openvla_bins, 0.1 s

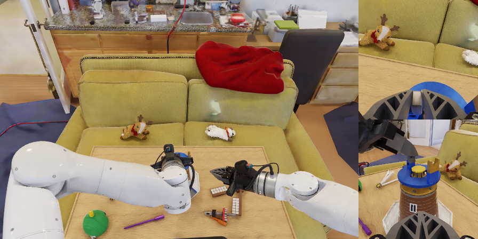R 128 200 869, -83 -7 56, 49 -58 65, 0. L -29 144 908, -5 -15 99, 98 -18 2, 10. Camera 979, 2 -74 -68

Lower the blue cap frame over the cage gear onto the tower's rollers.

128 128 128 128 128 128 0 128 127 127 128 128 128 0
